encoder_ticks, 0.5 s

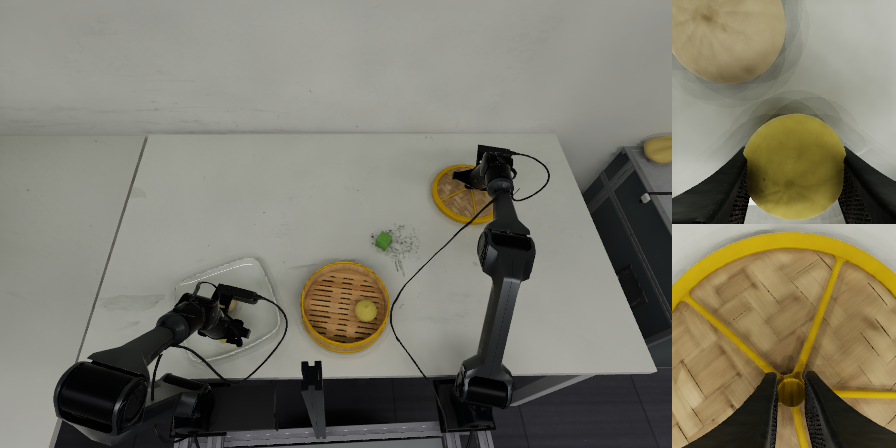R joints -14 140 -124 0 52 -1, 579 -421 56, 43 -9 -90, -19 -98 1, 14. L joints -17 72 -20 1 35 -1, 159 255 26, 11 -2 -99, -27 -96 -1, 44. Camera -146 12 987, 54 -2 -84, -2 -100 1
1892,3642,633,2051,2635,2039,14,1852,2866,1823,2055,2447,2038,44

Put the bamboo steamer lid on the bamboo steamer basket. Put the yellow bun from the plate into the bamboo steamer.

1892,3642,633,2051,2635,2039,0,1610,2886,1576,2073,2673,1919,40
